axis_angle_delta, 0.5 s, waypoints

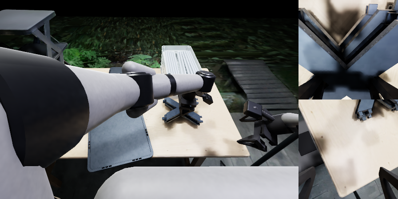R 347 -279 126, 34 45 -83, 90 -42 13, 90. L 516 -104 43, 0 12 -99, -100 8 1, 59. Base. Camera 61 61 581, 69 -1 -72, 0 -100 1

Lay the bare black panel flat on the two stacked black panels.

right position: -0.2 -0.8 0.0; gripper: 9.0
left position: 0.0 -0.5 3.5; rotation: 0.19 -0.66 0.72 0.1; gripper: 6.8
base: 0.0 0.0 0.0
